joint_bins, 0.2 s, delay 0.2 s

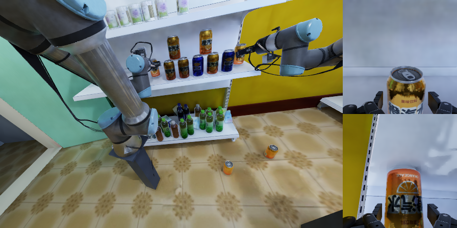R joints 106 -67 111 -203 -69 -8, 625 -67 787, 73 59 -34, -63 78 0, 74. L joints -74 -76 -154 33 92 -180, 450 478 799, 91 28 -30, 29 -96 0, 74. Camera -261 41 997, 70 37 -61, 34 -92 -17

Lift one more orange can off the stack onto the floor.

129 122 134 127 125 130 215 125 134 128 120 132 127 214
